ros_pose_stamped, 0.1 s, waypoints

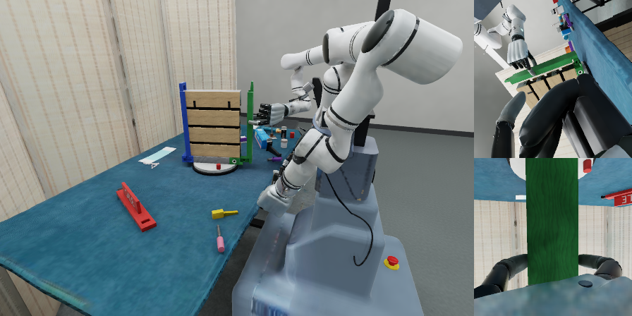R 319 -53 221, 93 25 -26, -25 97 2, 59, tips -4 85 134, -14 134 153, -15 87 76, -34 79 72, -51 80 66. L 155 241 104, 42 -91 5, 36 11 -93, 73, tips 5 78 138, 19 142 151, 21 87 84, 37 78 73, 54 80 67. Camera 1 906 486, 34 -85 -40, -93 -37 -1
right_pose: {position: {x: 0.3194, y: -0.0530, z: 0.2214}, orientation: {x: -0.096, y: 0.788, z: 0.086, w: 0.602}}
right_gripper: {position: 0.0591}
right_thumb: {thumb_x: -0.0041, thumb_y: 0.0847, thumb_z: 0.1339}
right_index: {index_x: -0.0139, index_y: 0.1341, index_z: 0.1528}
right_middle: {middle_x: -0.0154, middle_y: 0.0868, middle_z: 0.0764}
right_ring: {ring_x: -0.0342, ring_y: 0.0787, ring_z: 0.0725}
right_little: {little_x: -0.0514, little_y: 0.0802, little_z: 0.0662}
left_pose: {position: {x: 0.1554, y: 0.2409, z: 0.1038}, orientation: {x: -0.016, y: 0.688, z: -0.666, w: 0.288}}
left_gripper: {position: 0.0732}
left_thumb: {thumb_x: 0.0052, thumb_y: 0.0775, thumb_z: 0.1383}
left_index: {index_x: 0.0185, index_y: 0.1421, index_z: 0.1515}
left_middle: {middle_x: 0.0212, middle_y: 0.0867, middle_z: 0.0837}
left_ring: {ring_x: 0.0370, ring_y: 0.0776, ring_z: 0.0726}
left_little: {little_x: 0.0544, little_y: 0.0803, little_z: 0.0673}

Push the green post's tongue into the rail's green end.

right_pose: {position: {x: 0.3264, y: -0.0516, z: 0.2212}, orientation: {x: -0.100, y: 0.789, z: 0.080, w: 0.601}}
right_gripper: {position: 0.0126}
right_thumb: {thumb_x: -0.0041, thumb_y: 0.0845, thumb_z: 0.1341}
right_index: {index_x: -0.0139, index_y: 0.1335, index_z: 0.1528}
left_pose: {position: {x: 0.1554, y: 0.2409, z: 0.1038}, orientation: {x: -0.015, y: 0.690, z: -0.663, w: 0.290}}
left_gripper: {position: 0.0776}
left_index: {index_x: 0.0187, index_y: 0.1411, index_z: 0.1515}
left_ring: {ring_x: 0.0370, ring_y: 0.0777, ring_z: 0.0725}
